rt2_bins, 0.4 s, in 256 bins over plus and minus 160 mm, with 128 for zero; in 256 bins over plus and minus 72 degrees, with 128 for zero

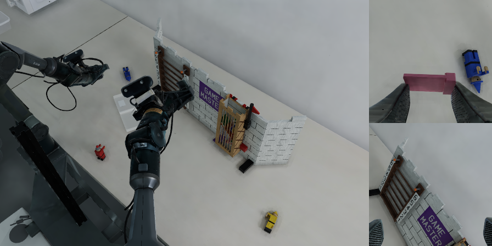R 278 -62 377, 78 54 -32, 62 -58 53, 100. L 311 405 84, 58 39 -71, 78 -50 37, 42. Camera -108 -512 1010, 43 43 -79, 70 -71 -1

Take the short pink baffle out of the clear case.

0 128 128 128 128 128 128 0 111 134 97 157 142 123 161
